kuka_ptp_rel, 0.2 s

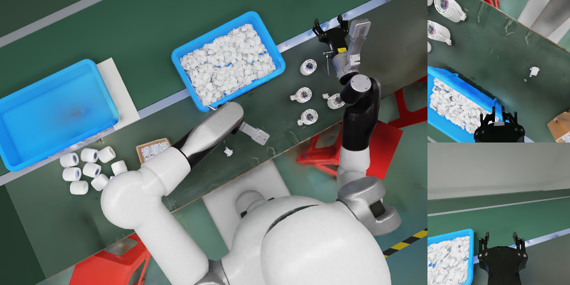R joints 1 22 24 -117 26 49 -7, 512 -461 253, 93 -27 -26, -28 -96 0, 69. L joints -106 8 121 -89 -19 20 -51, 418 -40 105, 20 -12 -97, -54 82 -21, 18. Camera 288 68 1132, 4 -2 -100, -45 -90 0

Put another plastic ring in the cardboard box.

L: PTP_REL {A1 0.16, A2 0.60, A3 1.93, A4 -4.58, A5 0.84, A6 -1.94, A7 -1.74}
L: GRIP(17.6)
